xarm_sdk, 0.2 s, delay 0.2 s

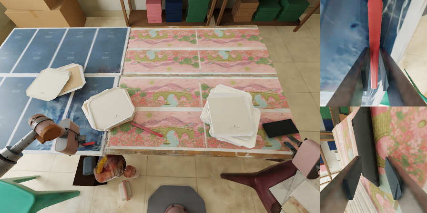R 489 -522 37, 79 -3 -61, -61 1 -79, 32. L 452 528 23, -8 -2 -100, -97 -22 8, 12. Camera 318 93 757, 44 4 -90, 3 -100 -3
right.set_servo_cartesian([488.9, -521.7, 36.7, -127.8, -0.7, -91.8])
right.set_gripper_position(348)
left.set_servo_cartesian([452.3, 527.8, 22.9, 175.4, 0.0, -77.1])
left.set_gripper_position(128)

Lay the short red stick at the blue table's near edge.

right.set_servo_cartesian([489.1, -521.4, 37.0, -127.8, -0.6, -91.8])
right.set_gripper_position(355)
left.set_servo_cartesian([452.6, 526.4, 16.3, 175.4, -0.1, -77.2])
left.set_gripper_position(302)
